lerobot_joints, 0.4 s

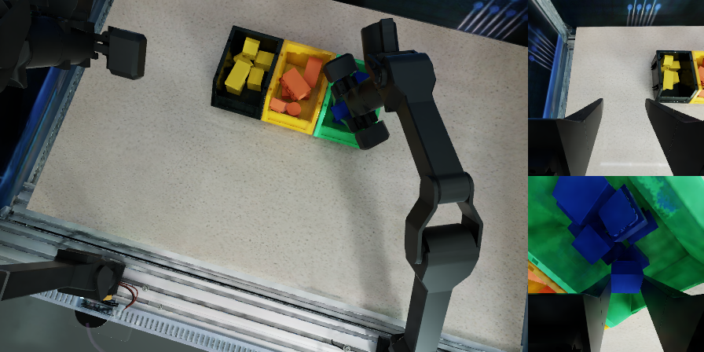R joints 21 140 125 -65 -10 69, 471 -88 57, 10 24 -97, -72 -65 -24, 30. L joints 3 90 94 -60 2 4, 394 323 262, 56 -1 -83, -2 -100 0, 50. Camera 150 0 750, 19 5 -98, 26 -97 0
{"right_j1.pos": 21.3, "right_j2.pos": 139.7, "right_j3.pos": 125.1, "right_j4.pos": -64.6, "right_j5.pos": -10.4, "right_j6.pos": 69.4, "right_grip.pos": 35, "left_j1.pos": 3.3, "left_j2.pos": 89.8, "left_j3.pos": 93.9, "left_j4.pos": -59.7, "left_j5.pos": 2.3, "left_j6.pos": 3.7, "left_grip.pos": 58}

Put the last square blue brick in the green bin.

{"right_j1.pos": 20.9, "right_j2.pos": 138.6, "right_j3.pos": 127.5, "right_j4.pos": -68.0, "right_j5.pos": -10.5, "right_j6.pos": 69.0, "right_grip.pos": 47, "left_j1.pos": 3.3, "left_j2.pos": 89.8, "left_j3.pos": 93.9, "left_j4.pos": -59.7, "left_j5.pos": 2.3, "left_j6.pos": 3.7, "left_grip.pos": 59}
